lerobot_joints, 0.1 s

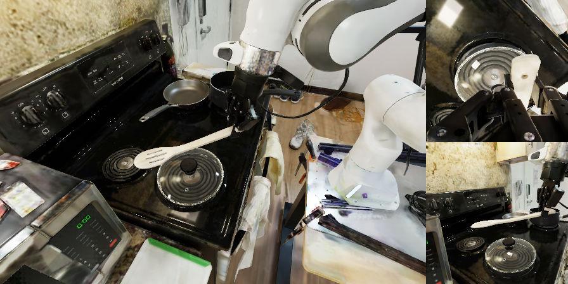R joints 23 -27 -1 -145 5 131 -21, 417 180 250, 16 14 -98, -65 76 0, 25. Camera 332 580 608, 24 -67 -70, -94 -33 0
{"j1.pos": 22.8, "j2.pos": -26.7, "j3.pos": -1.3, "j4.pos": -145.1, "j5.pos": 5.1, "j6.pos": 131.1, "j7.pos": -20.5, "grip.pos": 29}

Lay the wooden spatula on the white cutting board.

{"j1.pos": 30.6, "j2.pos": -18.6, "j3.pos": -3.2, "j4.pos": -140.0, "j5.pos": 10.0, "j6.pos": 133.5, "j7.pos": -37.5, "grip.pos": 0}
